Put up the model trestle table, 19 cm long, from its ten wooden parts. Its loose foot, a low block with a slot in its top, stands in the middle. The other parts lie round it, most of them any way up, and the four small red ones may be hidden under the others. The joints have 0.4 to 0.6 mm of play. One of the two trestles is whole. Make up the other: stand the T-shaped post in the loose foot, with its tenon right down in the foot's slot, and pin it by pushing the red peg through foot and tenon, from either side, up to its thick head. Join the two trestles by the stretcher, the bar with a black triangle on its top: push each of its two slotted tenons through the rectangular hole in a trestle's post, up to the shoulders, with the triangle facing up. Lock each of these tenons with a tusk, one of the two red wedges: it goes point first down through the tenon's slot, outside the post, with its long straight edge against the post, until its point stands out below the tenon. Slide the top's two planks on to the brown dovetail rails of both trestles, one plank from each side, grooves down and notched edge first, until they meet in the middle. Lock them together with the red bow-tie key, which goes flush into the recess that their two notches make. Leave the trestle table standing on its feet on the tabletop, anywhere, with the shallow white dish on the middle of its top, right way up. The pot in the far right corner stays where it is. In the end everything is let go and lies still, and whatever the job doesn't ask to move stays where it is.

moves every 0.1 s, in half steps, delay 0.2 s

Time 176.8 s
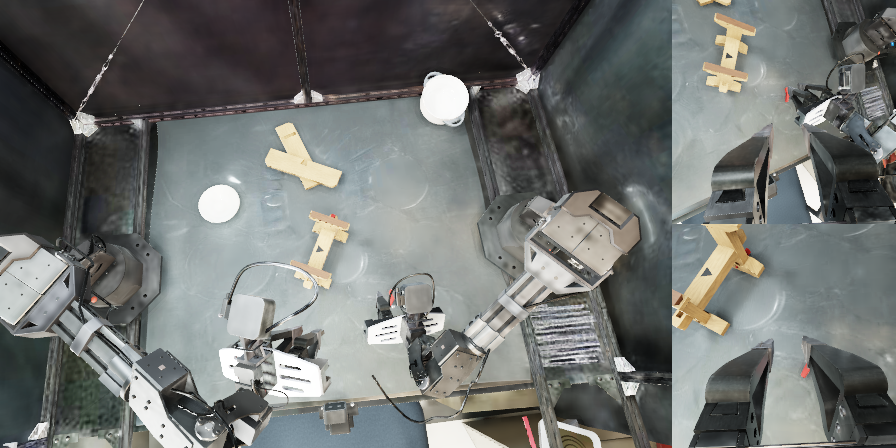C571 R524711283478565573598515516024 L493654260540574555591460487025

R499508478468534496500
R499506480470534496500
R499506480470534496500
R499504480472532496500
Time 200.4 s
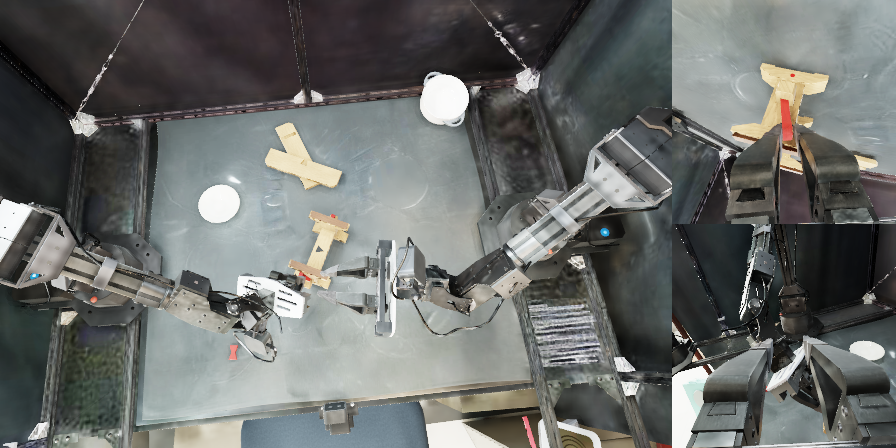C571 R492660277400498508507515599026 L481709289542581541410531530008

L496502499500502502493
L500504498501502508493
L502504498504502513493
L505508497507500521493
L509508495510500528493
L511510495510498532493
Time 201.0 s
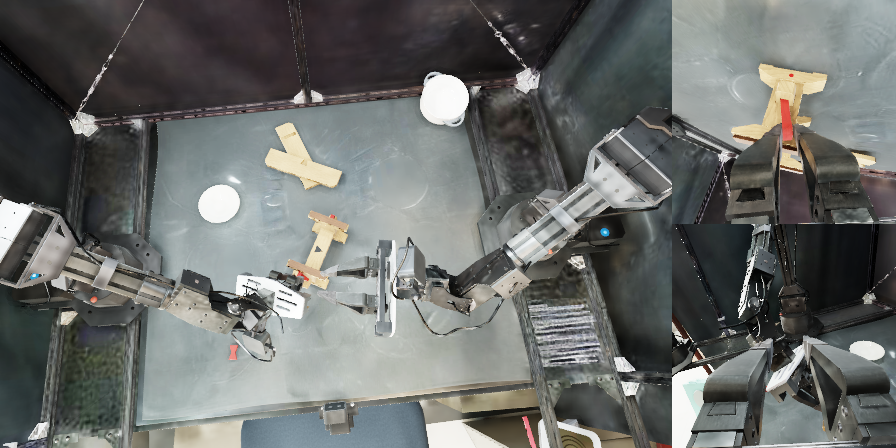C571 R492660277400498508507515599026 L480709289538583541409526532008

L511508493510498532493
L509510493509498525493
L509512493509498521493
L509514493504500513493
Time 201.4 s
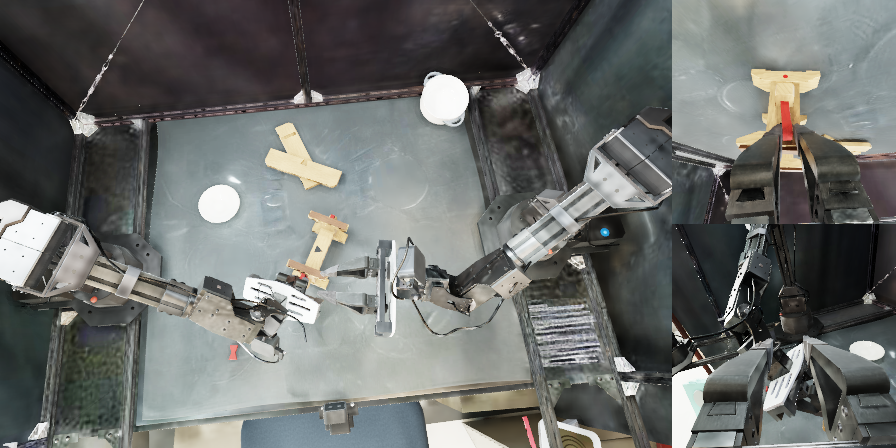C571 R492660277400498508507515599026 L482710288523585547406507532008

L509516493
L513510492
L513514494500502498493
L513516492
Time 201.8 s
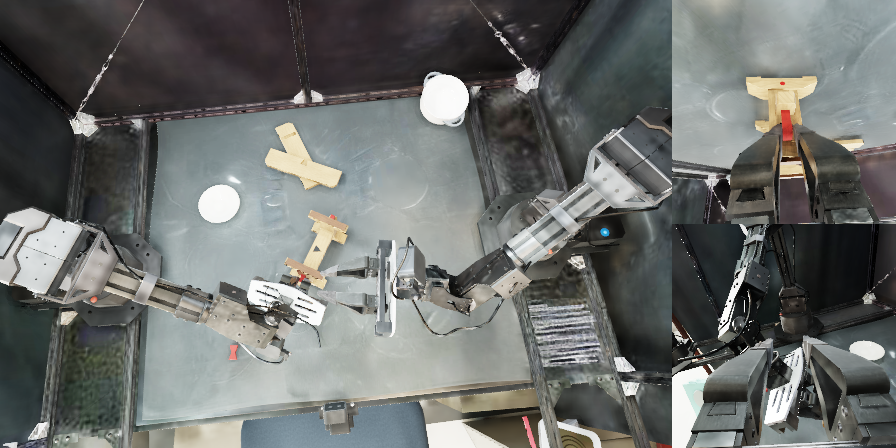C571 R492660277400498508507515599026 L481712289515586550405498531008

L513518492
L500500500500500500493
L500500500
hold
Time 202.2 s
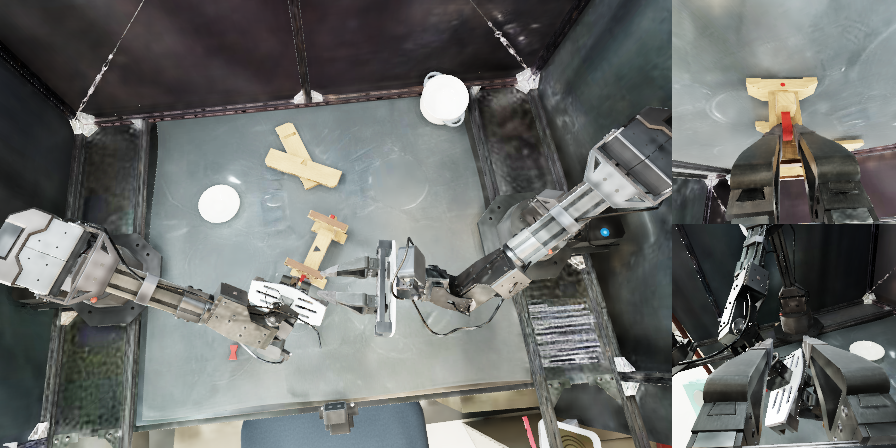C571 R492660277400498508507515599026 L481712289515585550405498531008

hold
L500502498506502497493
L502502498513502494493
L500504498526504489493
L501506496534508487493
L503506496540512485493
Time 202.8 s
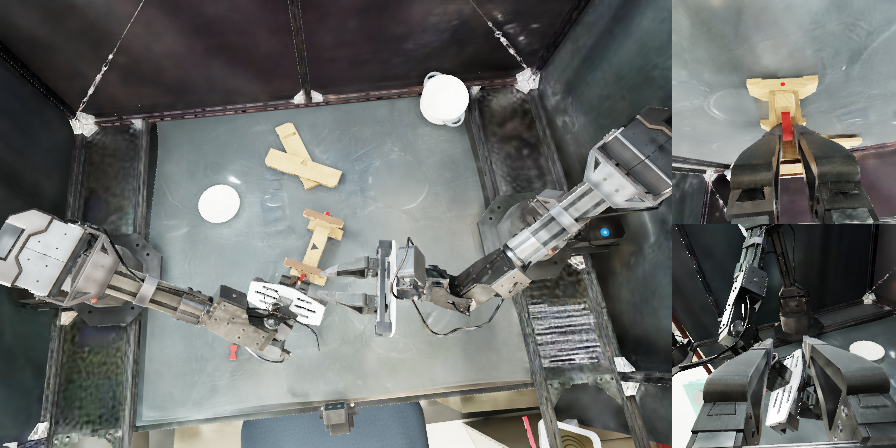C571 R492660277400498508507515599026 L481713289516583554404500530008

L504506501543512484493
L504506503540510485493
L504506501538510487493
L506508499527508492493
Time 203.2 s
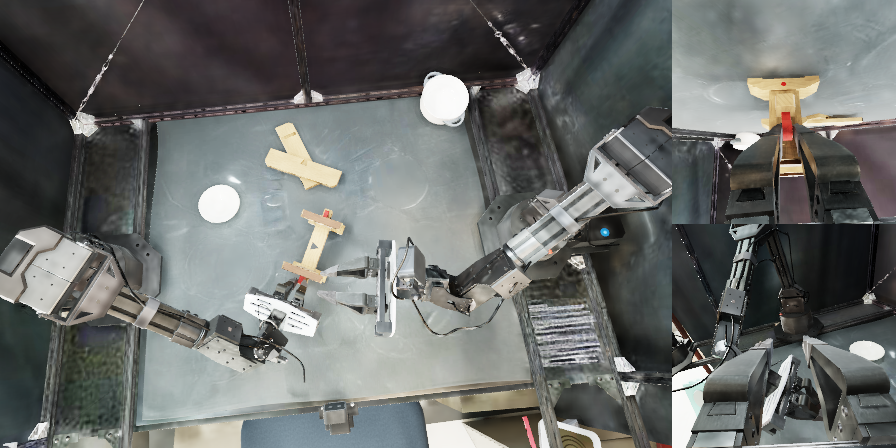C571 R492660277400498508507515599026 L480714289526567569406502533008

L506512497517506494493
L508508497506504497493
L506512497
L506512497
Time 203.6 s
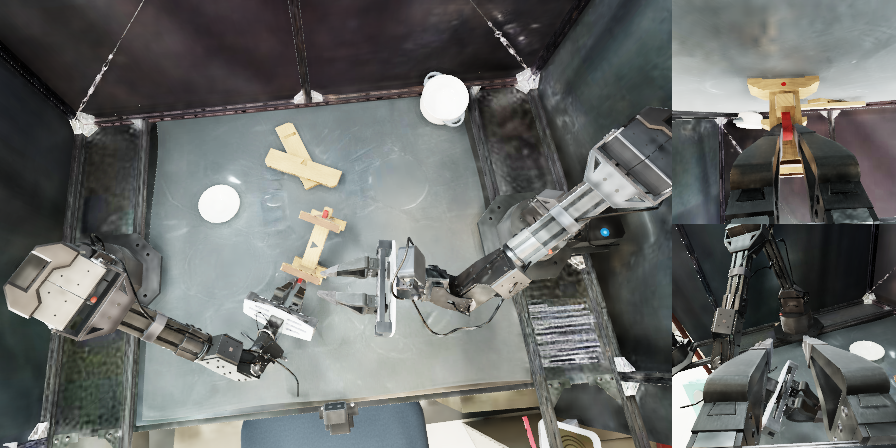C571 R492660277400498508507515599026 L480715289530555578406501535008

L504512499
L506506499
L505506497
L505504497
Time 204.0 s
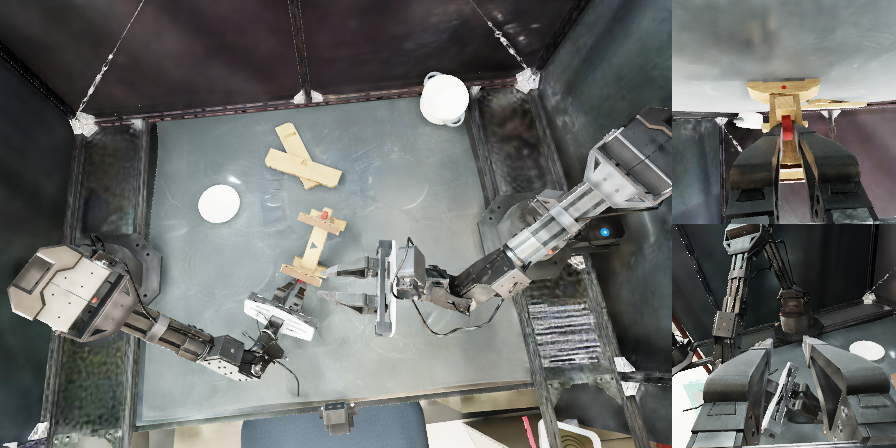C571 R492660277400498508507515599026 L480716289531555578407501536008

L505504497
L505504497
L505504497
L505502497
L505504497
L505504497
L504502501498502502493
L503500505494500501493
L505498509487500504493
L507496509481500507493
L507496511479500507493
L507496511479500507493
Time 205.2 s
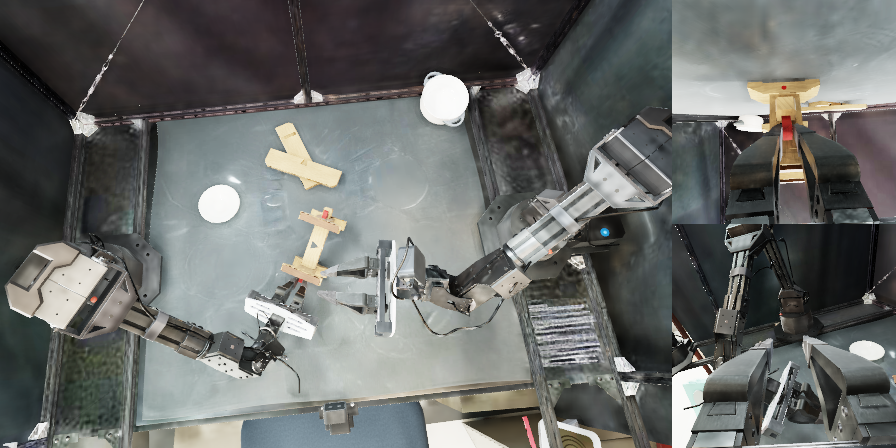C571 R492660277400498508507515599026 L481716290530558576407501536008

L506498513479500507493
L506496513479500507493
L506498513479500507493
L507498511479498507493
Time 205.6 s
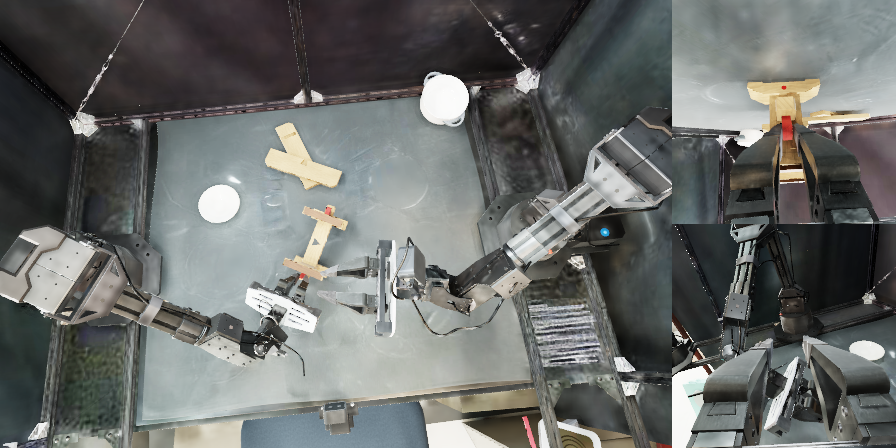C571 R492660277400498508507515599026 L481715292527568568407501537008

L506500513479498509493
L508498513479498507493
L507500511481498505493
L507500509485498504493
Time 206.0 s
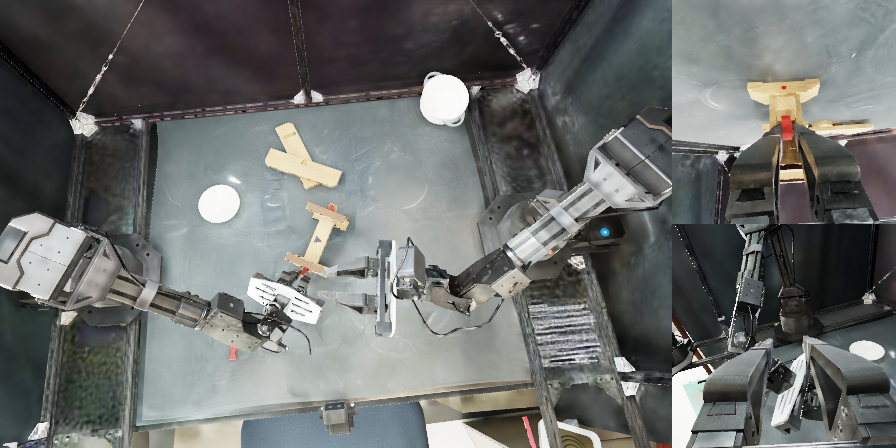C571 R492660277400498508507515599026 L482714293524577560407500537008

L505500507487498504493
L505502507489498505493
L505502507489500505493
L505502507490500503493
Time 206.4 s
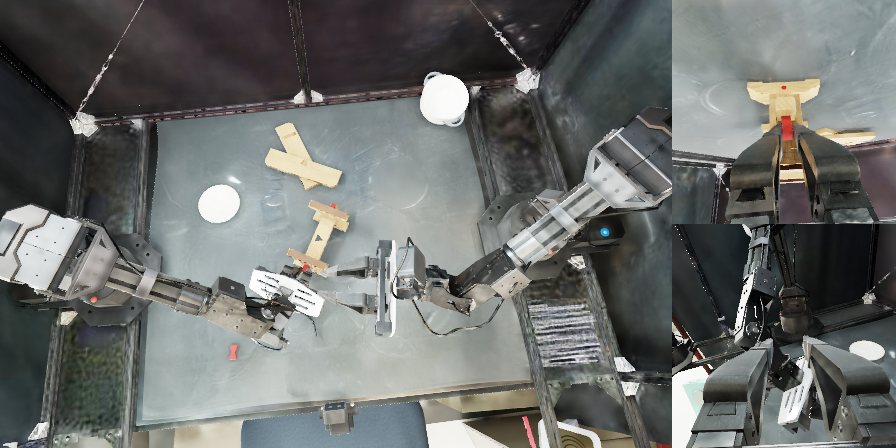C571 R492660277400498508507515599026 L483714295521582553407501536008

L503502506492498503493
L505500505494498501493
L506502503
L504502503
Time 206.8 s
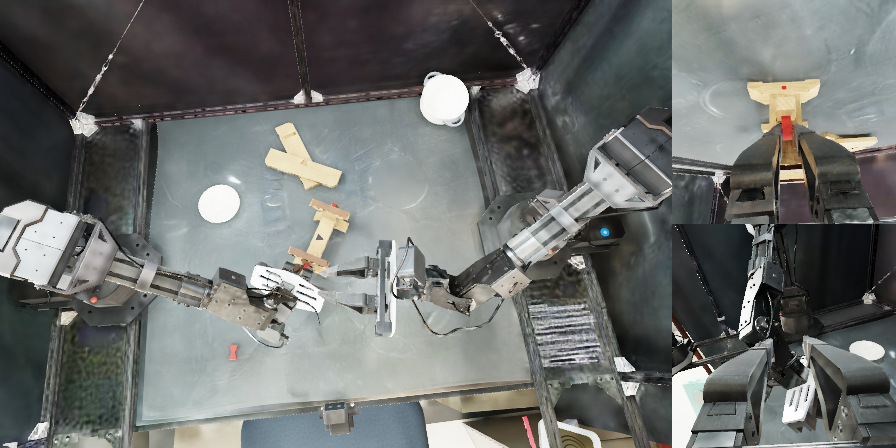C571 R492660277400498508507515599026 L483714295519585549407501536008

L504502503
hold
L502504502
hold
L502502502
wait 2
L500502500
L500502500500500500517
L500502500500500500517
L502502500500500500513
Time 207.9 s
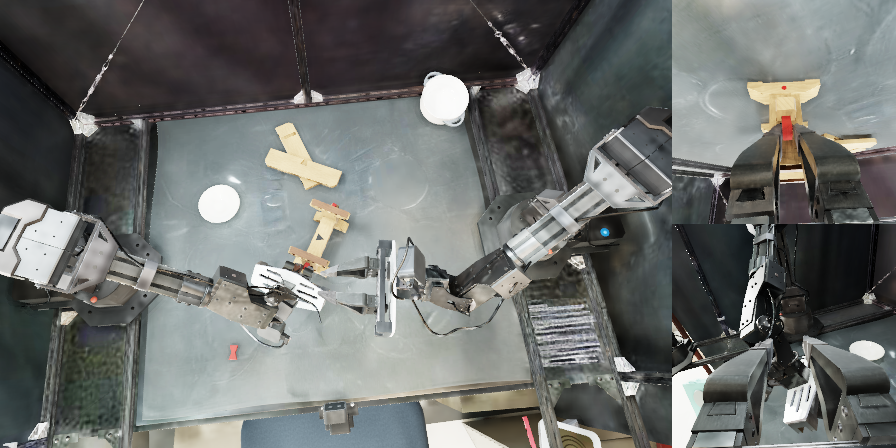C571 R492660277400498508507515599026 L483714296519586548407501536010

L504498499
hold
L506498499
L504498501
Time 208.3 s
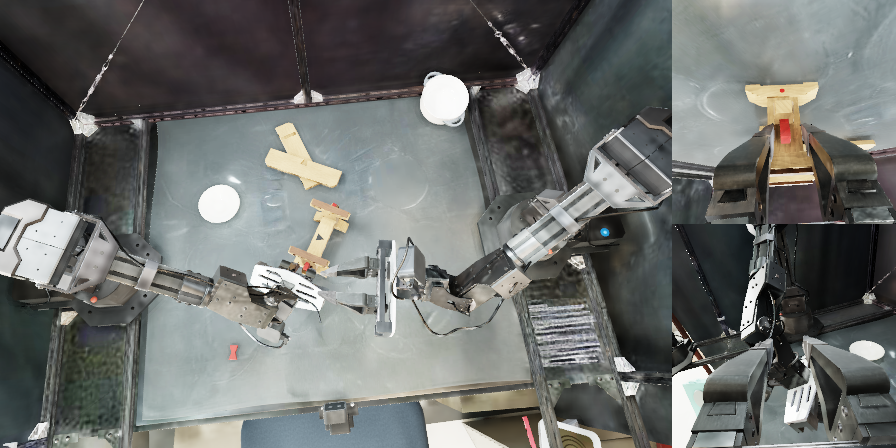C571 R492660277400498508507515599026 L482715296518586548406500535024

L503492494
L499486490
L495470481
L491452479499500496500
L478426483491494491539
L466412495488490486539
L449408515482482481525
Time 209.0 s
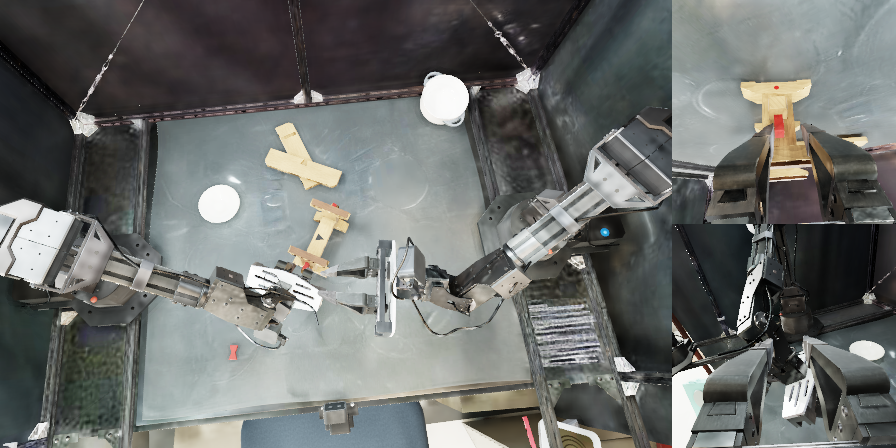C571 R492660277400498508507515599026 L480711295517586548406500533030

L439412532480476481506
L437420546477470479500
L439428550477468479500
L445438549477466479500
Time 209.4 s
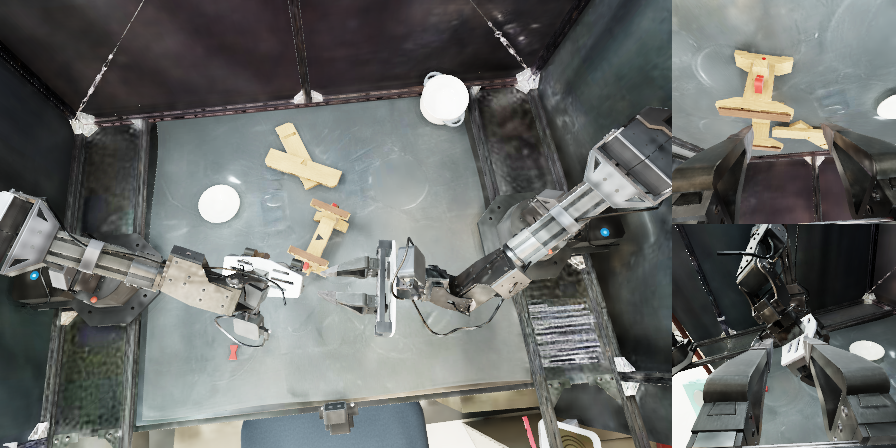C571 R492660277400498508507515599026 L472696297521589542403512522062

L451444548479466479500
L457452547479466479500
L461458549478464481500
L467468550478464483500
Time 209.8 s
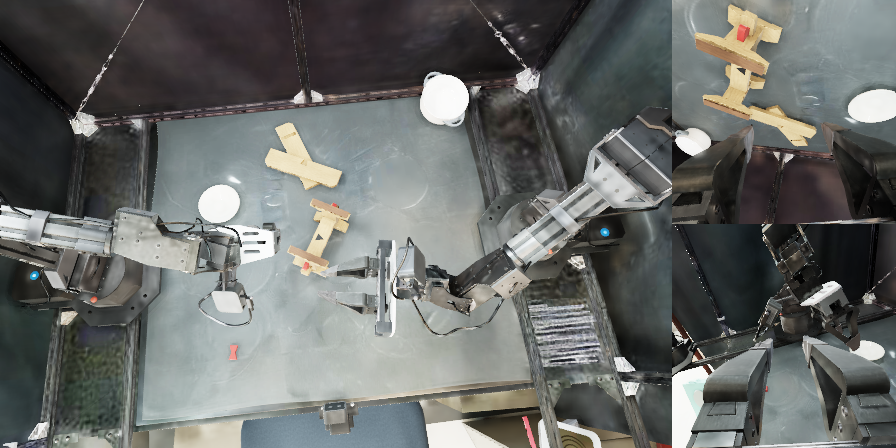C571 R492660277400498508507515599026 L463685306525591535404527499062

L471474550480462485500
L479482552480462485500
L485486552480462487500
L492494555479462489500
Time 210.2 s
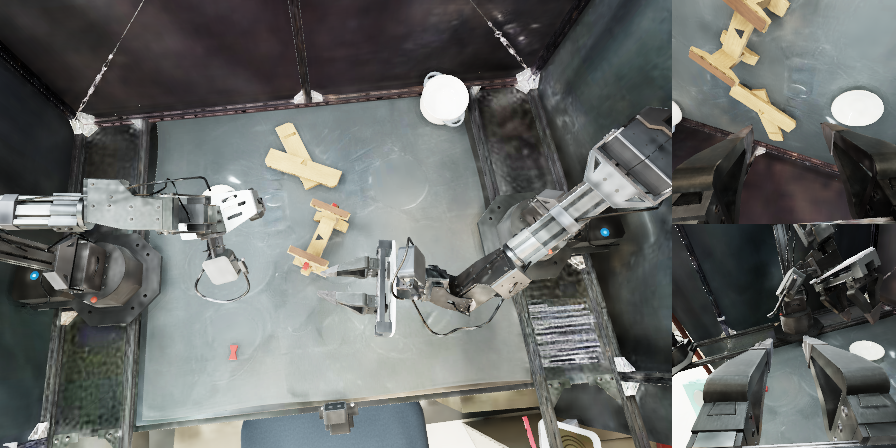C571 R492660277400498508507515599026 L457680315526592529410534474062

L500496557477462489500
L510504560477460491500
L516512561477462493500
L524524562475462494500
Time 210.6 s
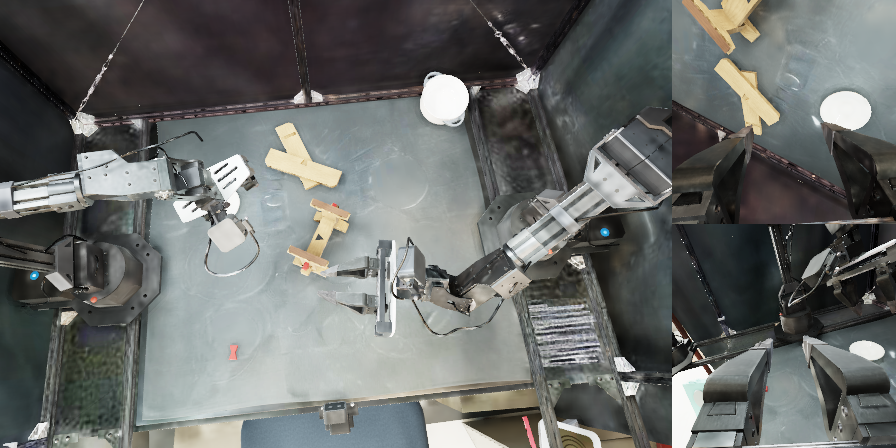C571 R492660277400498508507515599026 L455680324525594524421534449062

L531530565474462496500
L538538564474466496500
L540542560476470497500
L536534547480478497500
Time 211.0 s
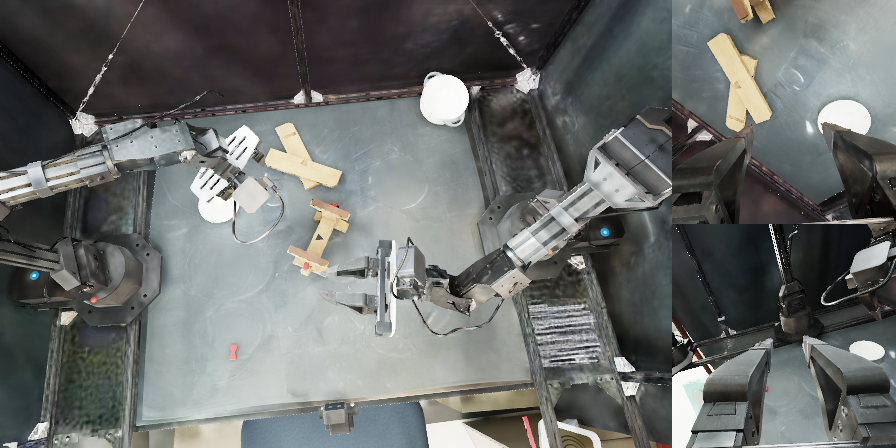C571 R492660277400498508507515599026 L458685335521596515436526428062

L540534544482480496500
L544542545482480498500
L546544547482480498500
L548546549482480496500
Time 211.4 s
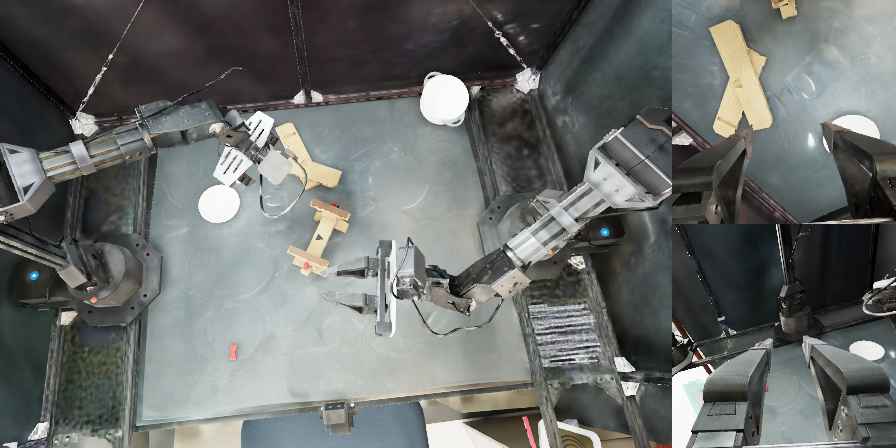C571 R492660277400498508507515599026 L463692344519598506447516417062

L550548545482482496500
L549544543485484494500
L538528530491490495500
L533520525493492495500
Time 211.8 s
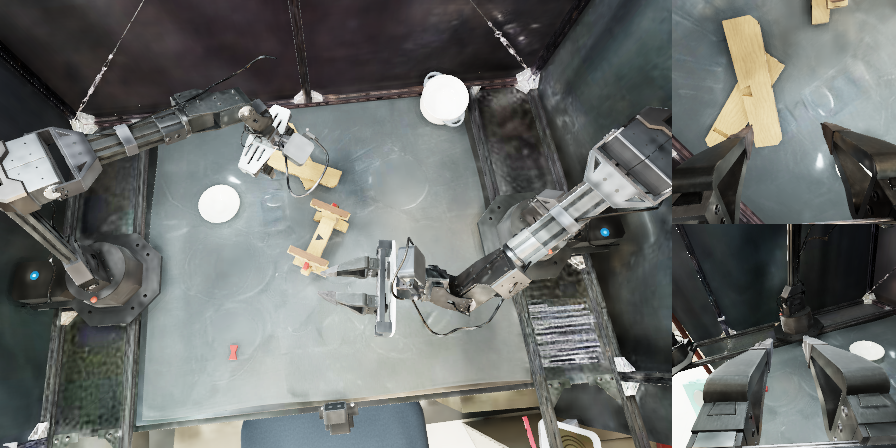C571 R492660277400498508507515599026 L470702352519598498457506410062

L531518522495492495500
L530516520495492495500
L526510518495494495500
L524506515497496495500
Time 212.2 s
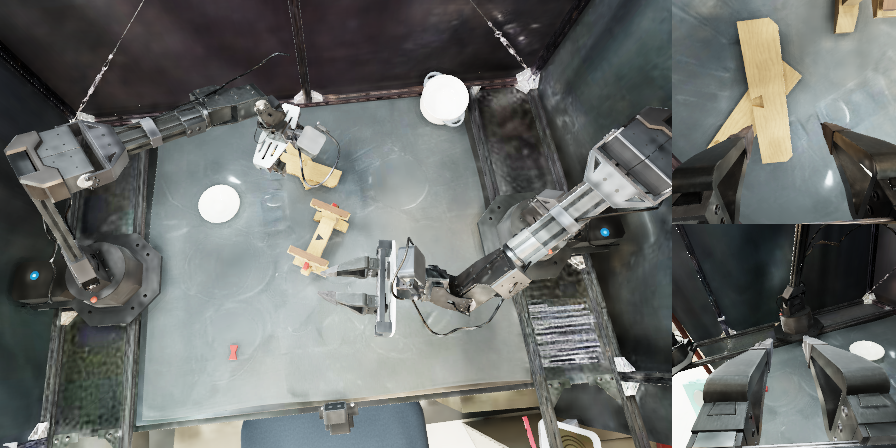C571 R492660277400498508507515599026 L474708356520598494462502407062

L522502513497496495500
L517498508
L517496508499498494500
L517498510
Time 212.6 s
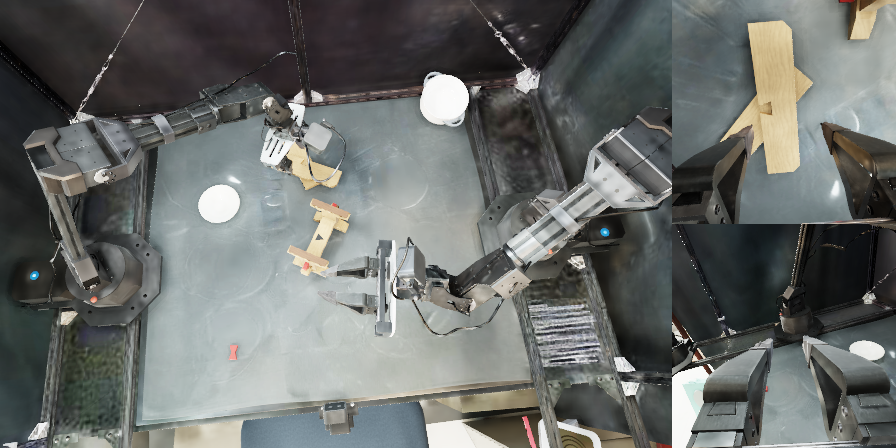C571 R492660277400498508507515599026 L477712358520598492465499406062

L518498513499498494500
L519496511499496494500
L515492508
L512490504
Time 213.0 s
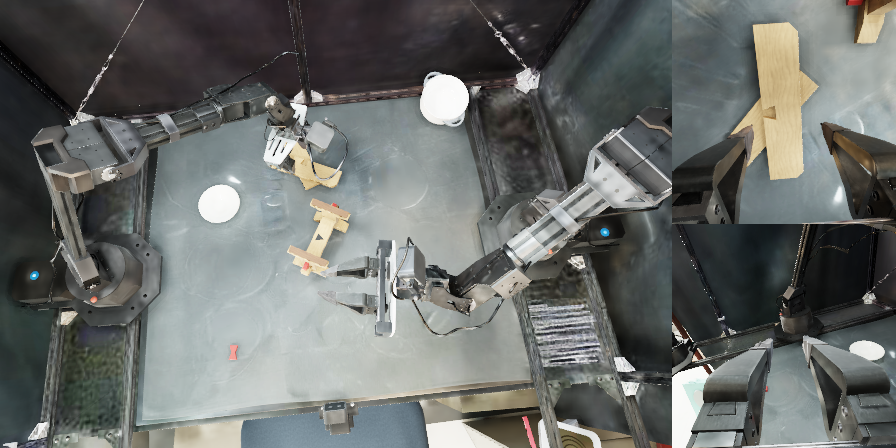C571 R492660277400498508507515599026 L478713359521597490466498406062

L510490503
L512488504
L510488503
L510488503
L508488503
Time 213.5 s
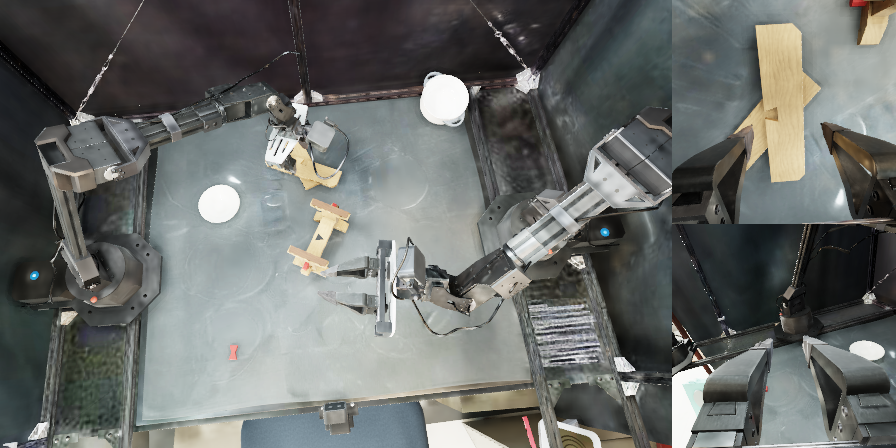C571 R492660277400498508507515599026 L478714360521597490467498406062

L506490503
L504492503
L502494502
L500496500
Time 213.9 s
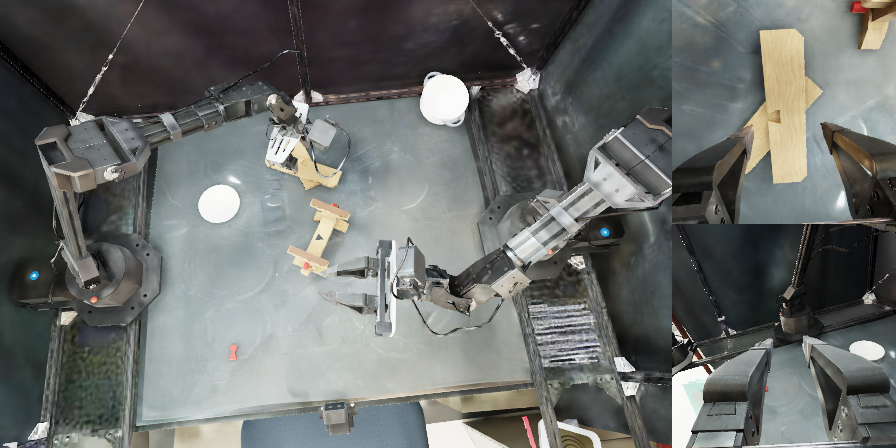C571 R492660277400498508507515599026 L479713360522597490467498406062

L500496500
L500496500
L500496500
hold
hold
L502496500
hold
L500496500
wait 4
L503516496
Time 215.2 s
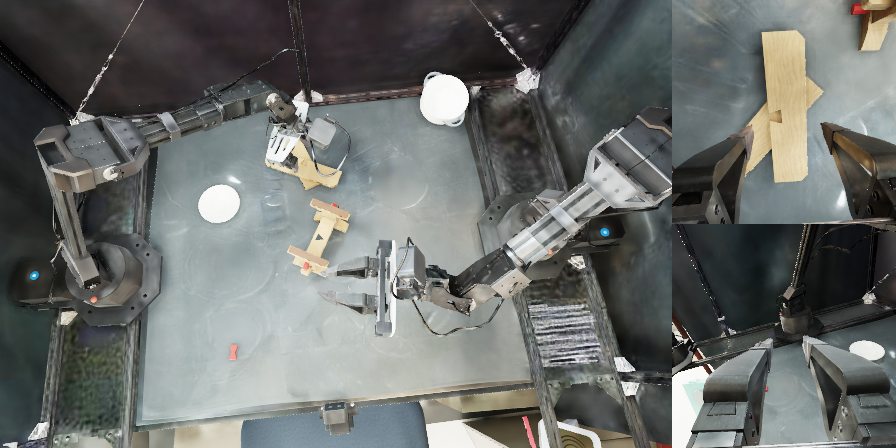C571 R492660277400498508507515599026 L480712360523597491467499406062

L507530493
L507546491
L504554486
L504558482497502506500
L505554480495502505500
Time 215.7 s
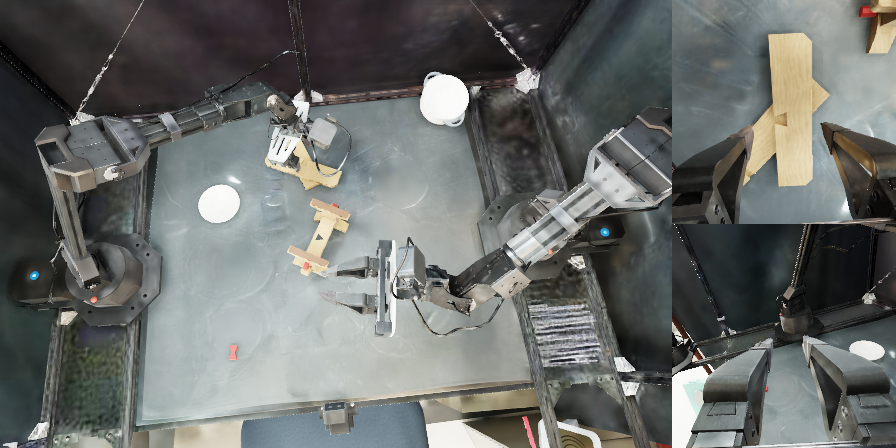C571 R492660277400498508507515599026 L481714361525597493468501405062

L502550482495502505500
L502542482495502505500
L500542484495502505500
L500540484497502506500
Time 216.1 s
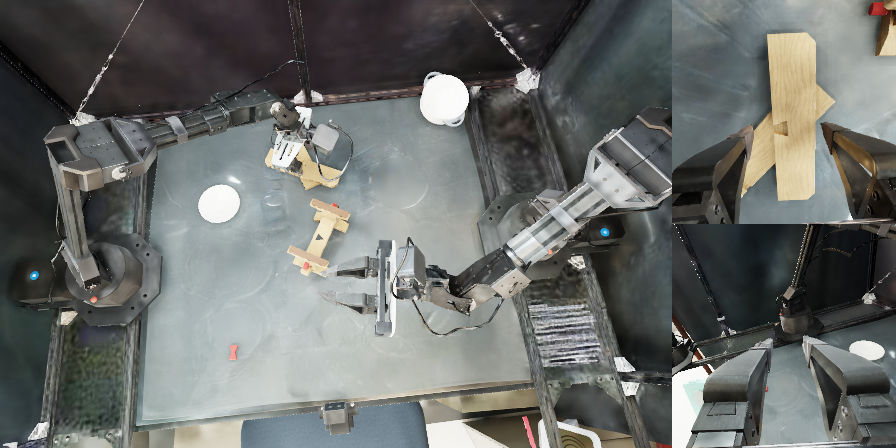C571 R492660277400498508507515599026 L482719361525597493468501405062

L502540482
L502540482497502506500
L500536484495502505500
L496532485495502505500
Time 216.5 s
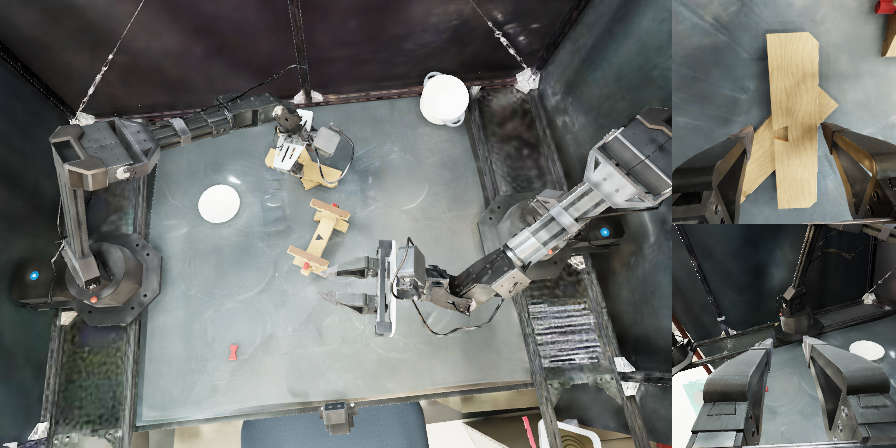C571 R492660277400498508507515599026 L482721361524597493468501405062

L496526485495502503500
L498522486
L496522487
L497522490
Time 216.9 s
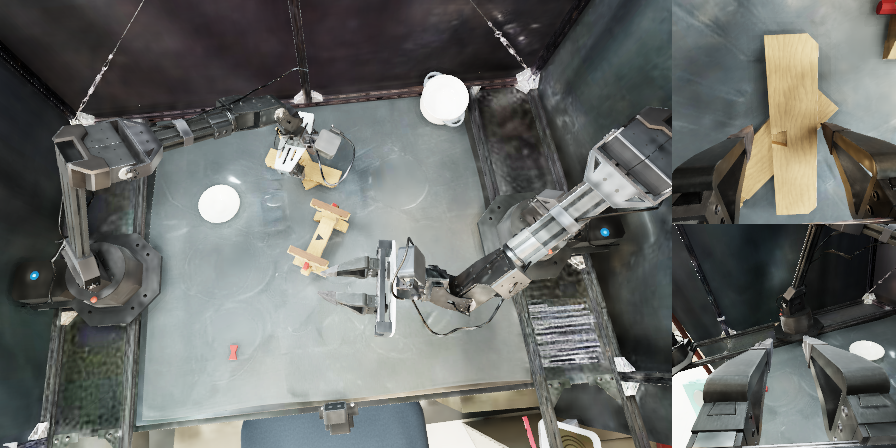C571 R492660277400498508507515599026 L483723360524597492468500405062

L497520490
L499512492
L501506494
L501504496
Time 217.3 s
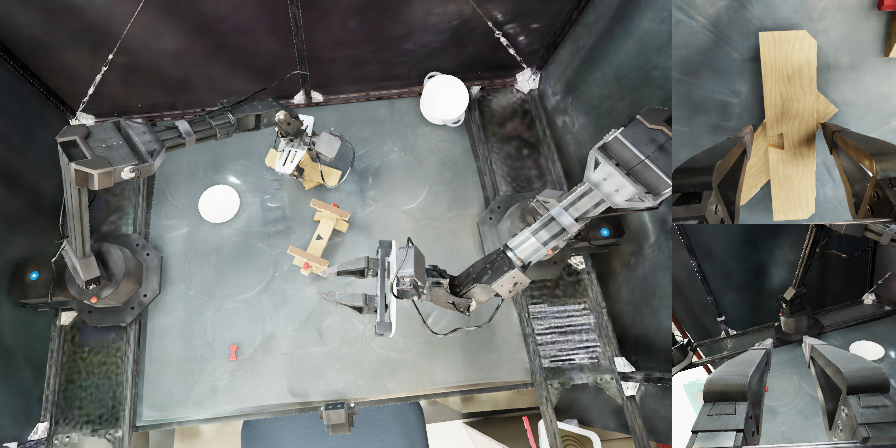C571 R492660277400498508507515599026 L482725359523597491468499405062

hold
hold
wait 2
L500498500502500500460
L500500500500500500460
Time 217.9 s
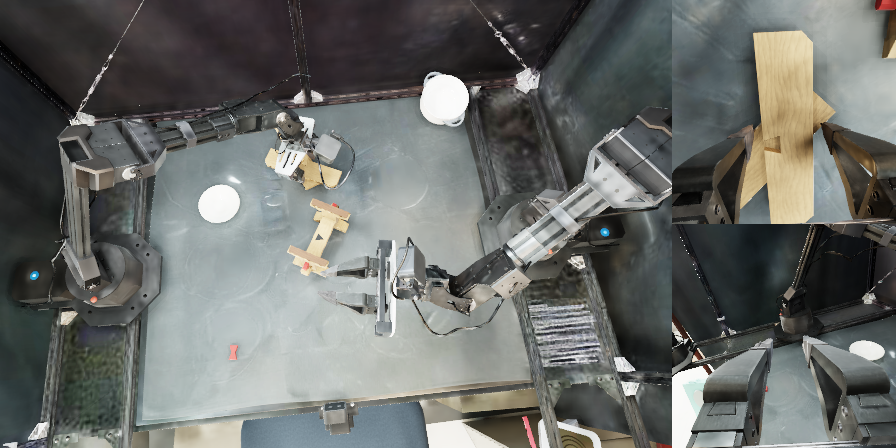C571 R492660277400498508507515599026 L482725359523597491468498405062

L500500500500500500460
L500498502500500500460
L502498500500500500460
L500498502500500500460
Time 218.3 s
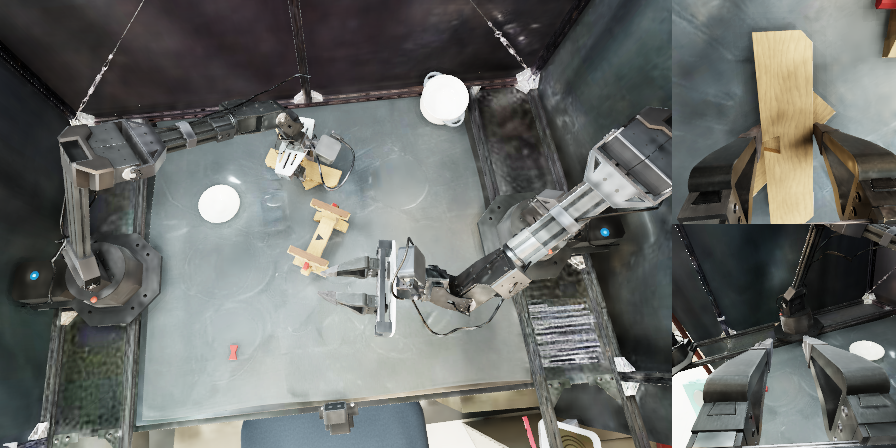C571 R492660277400498508507515599026 L482726359523597491468498405045

R499500506503498496528 L502490500
R500498516503498494528 L500486500
R504490533508494489517 L498462498502502500490
R507486549515492482500 L498440498505504497490
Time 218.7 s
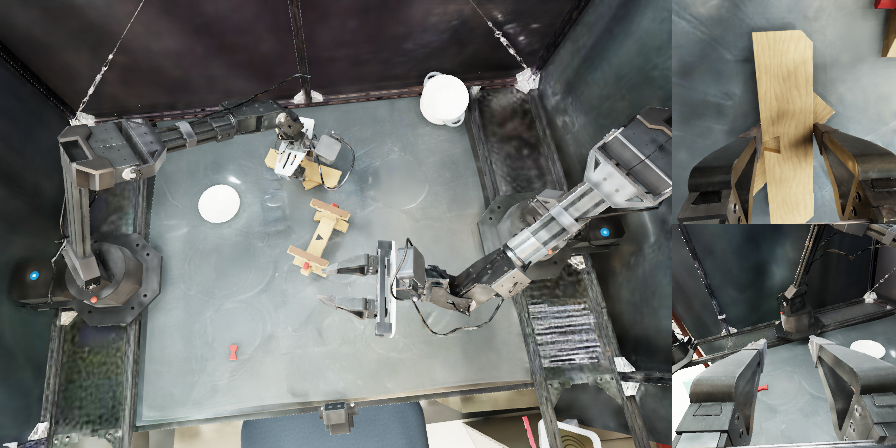C571 R492660277400499507506514599044 L482726358522597490467498405045

R508486562517490480500 L497414495507508493490
R510490562517488478500 L495396493510510489490
R508494556515490480500 L489406490509510491490
R509498552515490482500 L484410486511514491490
